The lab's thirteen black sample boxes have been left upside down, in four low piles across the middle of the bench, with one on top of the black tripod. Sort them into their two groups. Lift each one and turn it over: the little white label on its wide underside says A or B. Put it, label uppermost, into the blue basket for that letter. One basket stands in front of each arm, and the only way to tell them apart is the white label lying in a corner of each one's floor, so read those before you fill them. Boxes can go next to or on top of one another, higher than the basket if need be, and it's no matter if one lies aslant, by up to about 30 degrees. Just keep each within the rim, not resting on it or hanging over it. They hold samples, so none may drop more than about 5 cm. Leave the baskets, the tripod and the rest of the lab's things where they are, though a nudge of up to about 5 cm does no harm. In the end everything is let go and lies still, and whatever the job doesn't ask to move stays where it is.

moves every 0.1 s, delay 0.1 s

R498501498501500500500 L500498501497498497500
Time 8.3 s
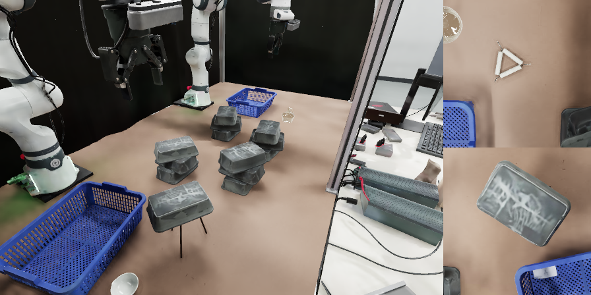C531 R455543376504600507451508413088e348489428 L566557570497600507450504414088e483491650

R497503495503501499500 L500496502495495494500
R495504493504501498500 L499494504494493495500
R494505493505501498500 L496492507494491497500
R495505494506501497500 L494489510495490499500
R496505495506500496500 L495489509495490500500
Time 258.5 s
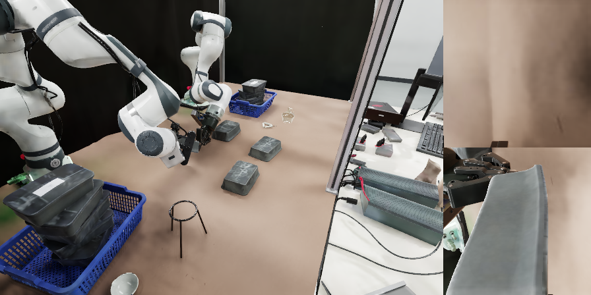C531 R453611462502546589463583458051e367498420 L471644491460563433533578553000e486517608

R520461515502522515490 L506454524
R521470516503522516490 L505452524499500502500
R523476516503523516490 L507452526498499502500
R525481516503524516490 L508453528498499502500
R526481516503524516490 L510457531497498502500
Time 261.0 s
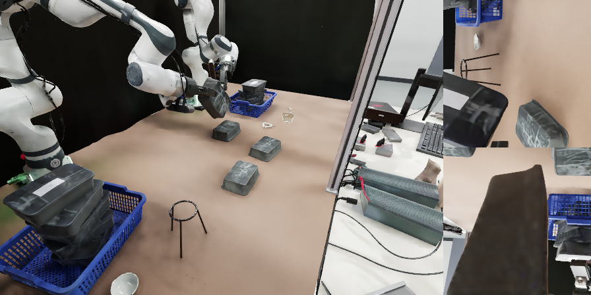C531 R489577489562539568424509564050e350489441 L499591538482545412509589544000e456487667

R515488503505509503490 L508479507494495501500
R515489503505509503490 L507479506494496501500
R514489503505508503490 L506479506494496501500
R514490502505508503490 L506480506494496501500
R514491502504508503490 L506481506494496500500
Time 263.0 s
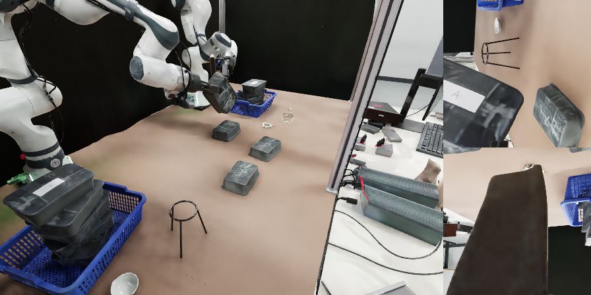C531 R495573491568538563432499573050e352490441 L502584542487539409506592538000e451488674

R499499499
R499499499
R499499499
R499499499
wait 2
R490495488502501501490 L502503500500502500500
R481491476505502504490 L504505502501504500500
R473487467507503506490 L506508503502505500500
R464485462508503508490 L507512505503506500500
R457484462508502509490 L507514505504507500500
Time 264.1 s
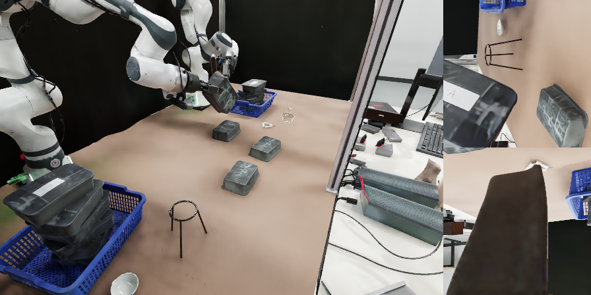C531 R493570481569535563436491576050e346489443 L504584543485538409507593537000e452488673

R454485464508501510490 L506516505504508501500
R453486465509501510490 L507516504504508501500
R453488465509502510490 L507515503504508501500
R454490467509502510490 L508514502504508500500
R454491467509501511490 L509513501504508500500
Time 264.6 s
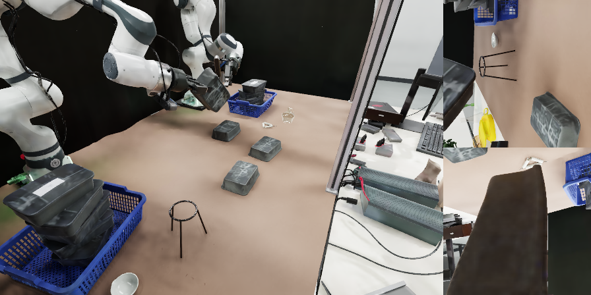C531 R483564468569534564440479577050e335488446 L505586546478539410510592538000e455487671

R454491467509501511490 L509513501504508500500
R455490468509501511490 L509514501504508500500
R455491467509502511490 L510514501504508500500
R455492468510502512490 L510514501504508500500
R455493469510502512490 L510514502504508499500
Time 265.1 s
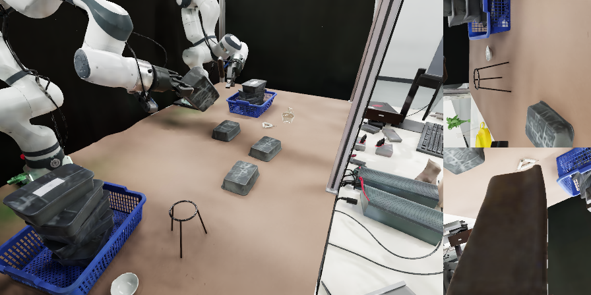C531 R472559453568534565445466576050e325488449 L508589547472540413513591538000e459487668

R455495469510502512490 L510515502504508499500
R455496469510501512490 L510515502504508499500
R456497470510501512490 L509515502504508499500
R456497470510502512490 L510515502504508500500
R456498470510502512490 L510515503504508500500
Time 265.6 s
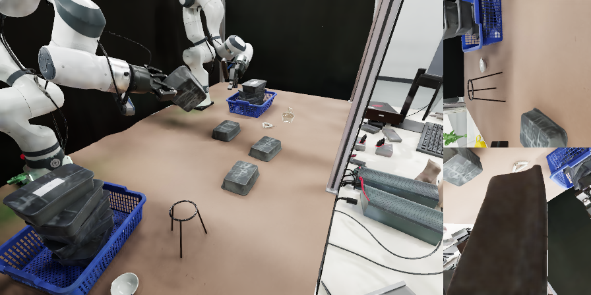C531 R461556439568533566452452573050e319489450 L510591549467542416517591539000e463487665

R457499472510502512490 L510514503504508499500
R456500472511502513490 L510515503504509499500
R456501472511501513490 L510515503504509499500
R457502472511501513490 L510515503504509500500
R458502472511501513490 L510515504504508500500
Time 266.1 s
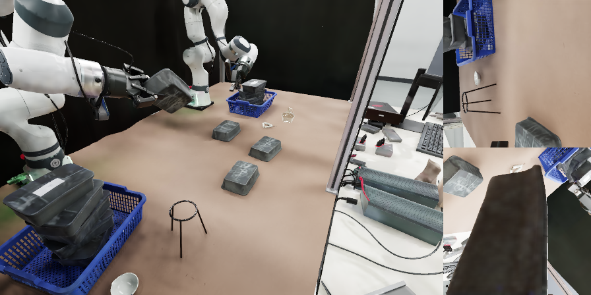C531 R448554423567532567461438568050e316490450 L513594551460544419521590539000e468487662

R459503471511502513490 L510515504504509499500
R461503472511501513490 L510515504504509499500
R462503471511501513490 L510515504504509499500
R464504470511501514490 L510515505504508499500
R466506469511500514490 L510516505504508499500
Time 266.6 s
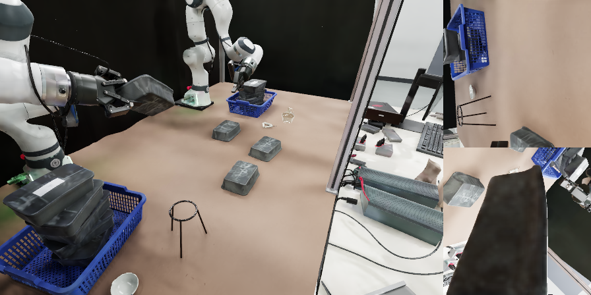C531 R435554410567531567471428563050e317489448 L515597553455545423524589538000e473488659

R467508467512500514490 L510516505504509499500
R468510465513500514490 L510515505504509499500
R468511465513500514490 L510515505504509500500
R468512465513499515490 L510515505505509500500
R467511465513499515490 L510516506505509499500
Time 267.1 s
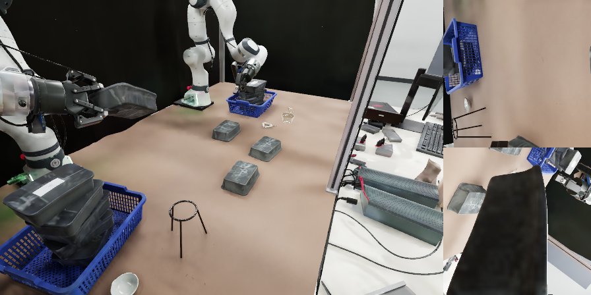C531 R426554397567530567480420556050e319488444 L517599555450547427528588538000e477489657

R468511465512499515490 L510516506504509499500
R467510465512499515490 L510516506504509499500
R466510465513499515490 L511516506504509499500
R466510466513499515490 L511516506504508499500
R466511465513499515490 L511515506504508499500
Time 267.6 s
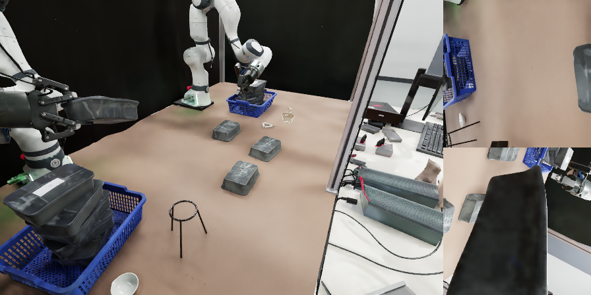C531 R414556381567530568492412546050e325488434 L520602557446549432532587537000e482490654

R465512464513499516490 L510516507504509499500
R466511465513499516490 L510515507504509499500
R465512465513498516490 L510515507504509499500
R464512465514498516490 L511516507504509499500
R465513467513498515490 L511516507504509499500
